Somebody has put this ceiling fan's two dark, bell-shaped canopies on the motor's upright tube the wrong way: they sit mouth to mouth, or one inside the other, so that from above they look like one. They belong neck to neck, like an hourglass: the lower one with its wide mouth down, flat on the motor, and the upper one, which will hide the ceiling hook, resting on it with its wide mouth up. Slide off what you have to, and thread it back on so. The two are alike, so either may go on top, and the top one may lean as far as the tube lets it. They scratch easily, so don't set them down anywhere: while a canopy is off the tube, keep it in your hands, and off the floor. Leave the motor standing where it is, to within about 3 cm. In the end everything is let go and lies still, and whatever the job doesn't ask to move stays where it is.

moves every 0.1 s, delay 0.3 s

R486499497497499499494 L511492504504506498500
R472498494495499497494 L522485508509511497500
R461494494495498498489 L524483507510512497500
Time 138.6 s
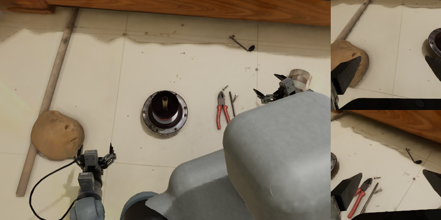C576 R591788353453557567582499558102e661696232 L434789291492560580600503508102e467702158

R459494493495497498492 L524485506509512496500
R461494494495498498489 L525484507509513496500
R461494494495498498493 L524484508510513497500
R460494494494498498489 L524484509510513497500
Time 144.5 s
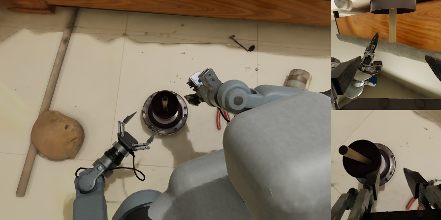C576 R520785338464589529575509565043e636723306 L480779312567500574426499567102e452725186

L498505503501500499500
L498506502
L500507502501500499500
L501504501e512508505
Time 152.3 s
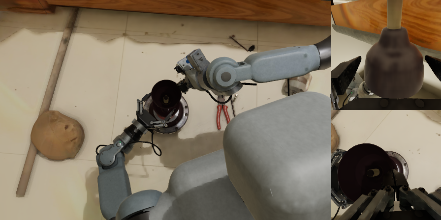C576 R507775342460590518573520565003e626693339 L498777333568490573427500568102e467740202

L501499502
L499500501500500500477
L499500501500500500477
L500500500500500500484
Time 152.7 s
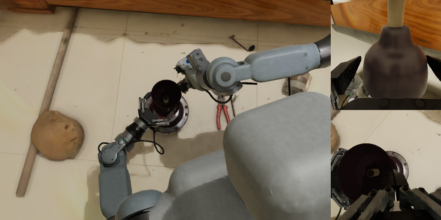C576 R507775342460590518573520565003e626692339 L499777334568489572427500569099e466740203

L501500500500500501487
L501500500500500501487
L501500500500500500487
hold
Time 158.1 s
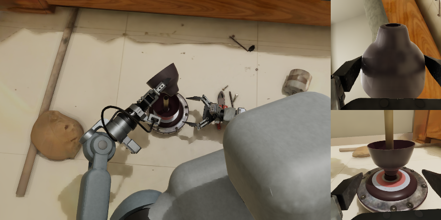C576 R511811329402511517517500599100e635733284 L498737334567508574494600495093e442721190

R502502501 L503506497458496456490e469477507
Re497504489 L504508496457496456490e477482506
Re496505486 L504507495457496456490
L504505495459497457490
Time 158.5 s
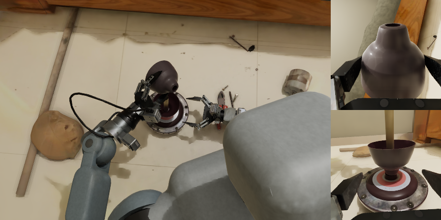C576 R512811330402511517517500599100e635734280 L498737334566508575547573451093e436716191

L505504496462497459490
L503504497479499479490
Re497503492 L503503497495501496490
Re497503493 L502501498
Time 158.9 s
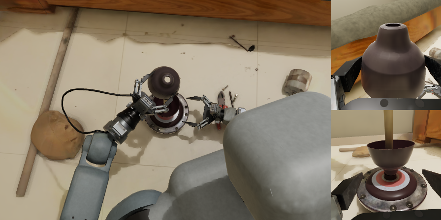C576 R512811330402511518518500598100e634735278 L499738333566510574574503433093e432713192

L502501498
L502501498
L502501498
L501501498
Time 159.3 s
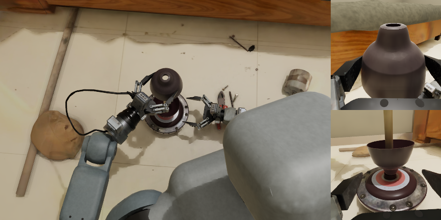C576 R512811330402511518518500598100e634735277 L499738333566510574574500433093e432713192

hold
hold
hold
R487501502
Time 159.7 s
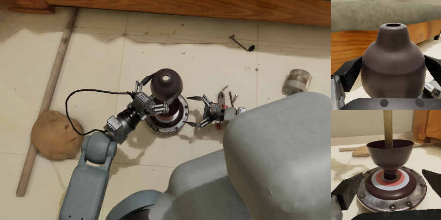C576 R512811330402511517518500598100e633736277 L499738333567511574574500433093e432713192

R474502504
R468500506
R473501506e478512496
R484501504e484509493
R488499506
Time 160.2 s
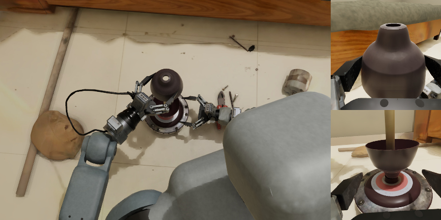C576 R504812331402511517517500598100e629738277 L499738333567511573574500433093e432713192

R489500504
R487498504
R491498504
R493499503e492504495
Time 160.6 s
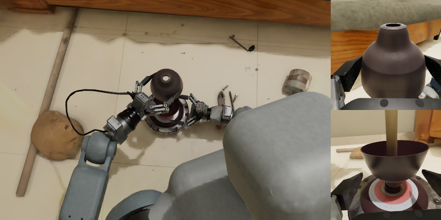C576 R498813332402512517517500599100e623740276 L499738333567511573574500433093e432713192

R493499501e491504494
R493498503
R494499502
R493499503
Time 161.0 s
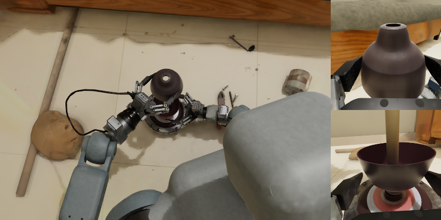C576 R494812333402511517517500598100e621742275 L499738333567511573574500433093e432713192

R494498503
R497499502
Re496502497
R499499501500500501478
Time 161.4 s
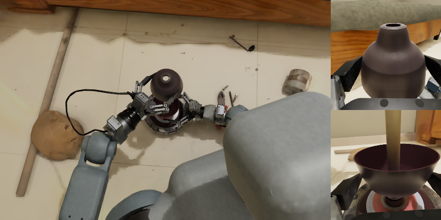C576 R492812333402512517517500598100e619742274 L499738333567511573574500433093e432713192

R500499501500500501478
R501500501500500500484
R500500501500500500486
R500500501500500500486
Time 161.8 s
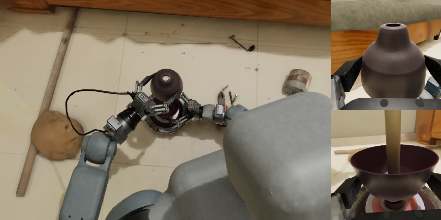C576 R492812333402511517517500598094e618743274 L499738333567511573574500433093e432713192

R500499500500500500486
R500500500
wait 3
R500497500
R499494500
R499486500
R500480500
R500471500
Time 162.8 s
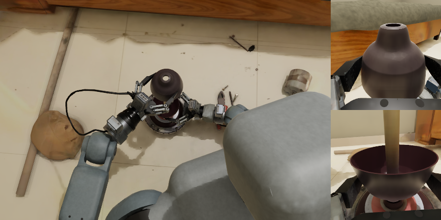C576 R492810333402512517517500599094e620742273 L499738333567511573574500433093e432713192

R499465500e516494488
R499461501e516494488
R499460500
R499461500
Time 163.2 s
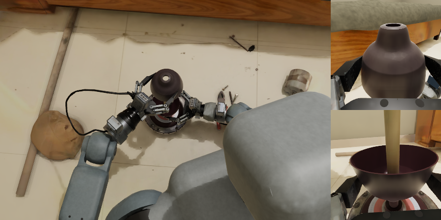C576 R492800334402512517517500599094e625740271 L499738333567511573574500433092e432713192

R499460500
R499460500
R499460500
R499460500
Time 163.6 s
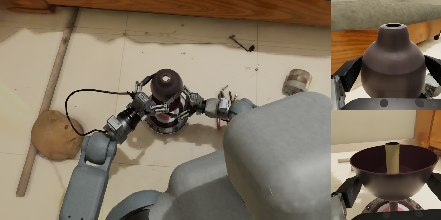C576 R492788333402512517517500599094e631737269 L499738333567511573574500433092e432713192

R499461500
R499461500
R499461499
R505470498
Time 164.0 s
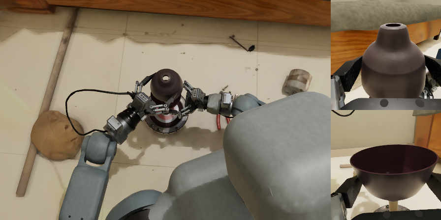C576 R492773334402512517517500599094e637734268 L499738333567511573574500433092e432713192

R511479497
R523490496
R532493494
R529497494
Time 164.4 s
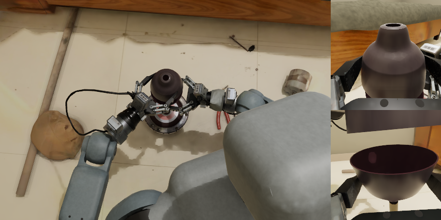C576 R495761333402511517517500599094e643729267 L499738333567511573574500433092e432713192

R529498493e519482489
R533498493e521478489
R535500493
R535499493
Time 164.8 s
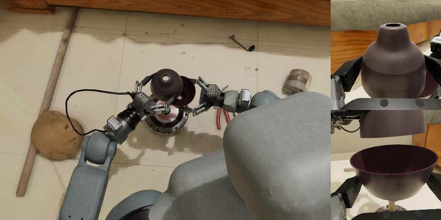C576 R508760331402511517517500599094e652721265 L499738333567511573574500433092e432713192

R535499492
R525500494
R510500497 L500509500
R501499499 L500517499
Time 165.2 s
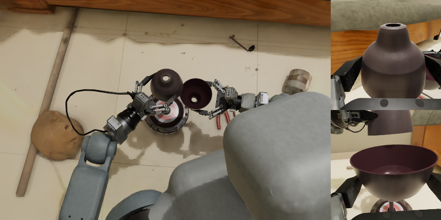C576 R522760328402511517517500598094e659713262 L499738333567511573574500433092e432714192

R500498499 L500528500
R500498499 L500534501
R499498500 L500533501
R499498500 L499533501
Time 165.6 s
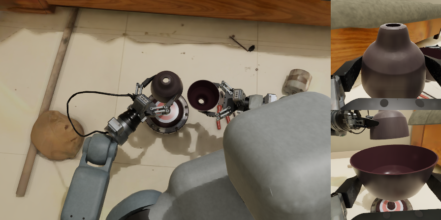C576 R523761328402512517517500598094e661710262 L500746332567510573574501432092e434716193

L499534501
L499533501
L499533501
L499535501
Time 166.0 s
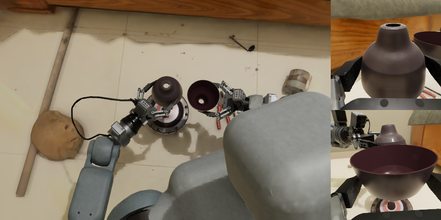C576 R523760328402511517517500598094e661710262 L500759332567510573574500432092e438721195

L499533501
L499529502
L499525502
L499522501
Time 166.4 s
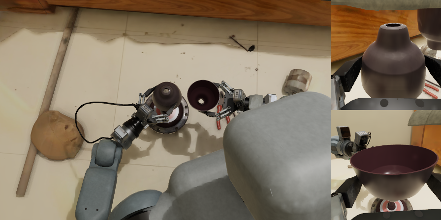C576 R523760328402511517517500598094e661710262 L500771332567511573574500432092e441725197

L499518501
L500514501
L500509501e508506502
L500507501e508506502
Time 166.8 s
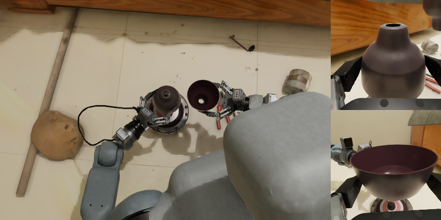C576 R523760328402511517517500598094e661710262 L499780332567511573574500433092e445729200

L499506502
L499508501
L500507502
L500504502
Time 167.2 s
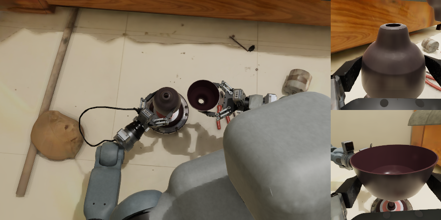C576 R523760328402511517517500598094e661710262 L499784332567511573574500433092e447730201

L501503501
L500504501
L501503501
hold
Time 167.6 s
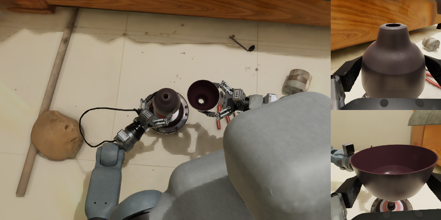C576 R523760328402511517517500598094e661710262 L499786332567511573574500433092e448731201

L501499501
L501499501
hold
hold
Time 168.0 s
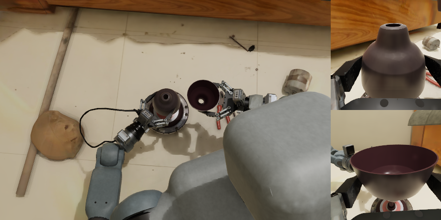C576 R523760328402511517517500598094e661710262 L499786333567511573574500433092e448732202

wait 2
L500502501
L499505501
L499506500
L499507500
L500507500
L500505500
L500506500
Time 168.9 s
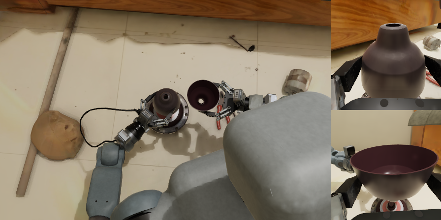C576 R523760328402511517517500598094e661710262 L499788333567510574574500433092e449732203

L500507500e509505501
L500508499e510506501
L497508500
L497506499
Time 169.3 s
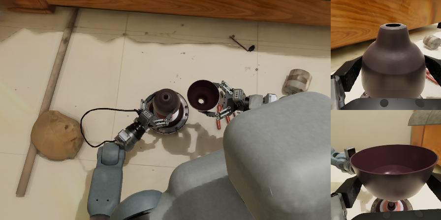C576 R523760328402511517517500598094e661710262 L500790333568511573573501432092e450733204

L498503500
hold
hold
hold
